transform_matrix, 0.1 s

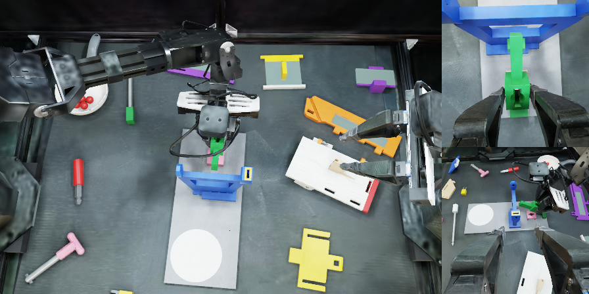R 29 -193 306, 9 87 -49, 100 -9 1, 34. L 128 0 79, -50 4 -87, 5 100 2, 26. Camera -173 -23 868, 35 2 -94, 2 -100 -1
right matrix: 0.032 0.996 0.087 0.029 0.484 -0.091 0.870 -0.193 0.874 0.015 -0.485 0.306; gripper: 0.034
left matrix: -0.867 0.049 -0.496 0.128 0.031 0.999 0.045 0.000 0.497 0.023 -0.867 0.079; gripper: 0.026

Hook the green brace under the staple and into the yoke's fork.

right matrix: 0.029 0.996 0.089 0.029 0.484 -0.092 0.870 -0.193 0.874 0.018 -0.485 0.306
left matrix: -0.875 0.044 -0.482 0.127 0.031 0.999 0.036 0.000 0.483 0.017 -0.875 0.079; gripper: 0.000
